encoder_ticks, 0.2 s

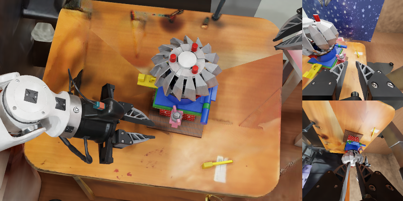R joints 4 -56 -60 -39 -85 33 -82, 491 -225 262, -7 76 -64, -100 -9 1, 16. L joints 23 -42 19 -88 -48 -9 -31, 361 21 145, -1 -82 -57, -100 2 -2, 22. Camera 95 19 924, 39 -1 -92, -2 -100 0
2088,1411,1367,1604,1084,2428,1120,16,2310,1574,2270,1042,1505,1945,1690,22

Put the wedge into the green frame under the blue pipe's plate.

2088,1411,1367,1604,1084,2428,1120,16,2317,1570,2297,1028,1501,1922,1729,23
